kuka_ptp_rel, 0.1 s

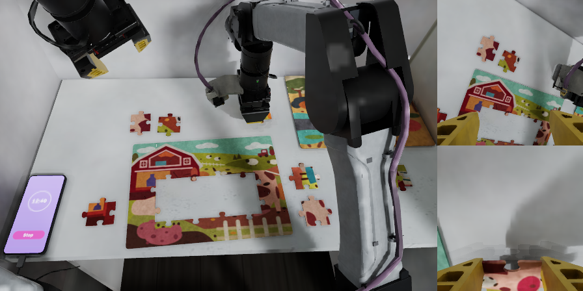R joints 16 132 105 -63 2 -79, 426 -115 27, 0 -4 -100, 100 8 0, 43. L joints -17 92 97 -70 0 -46, 350 121 252, 39 -12 -91, 42 -86 30, 56. Camera -37 -8 571, 56 -4 -83, -5 -100 2

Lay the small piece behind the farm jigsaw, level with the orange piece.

R: PTP_REL {A1 0.01, A2 0.13, A3 -0.23, A4 0.34, A5 0.00, A6 0.01}
R: GRIP(38.5)
L: GRIP(56.0)
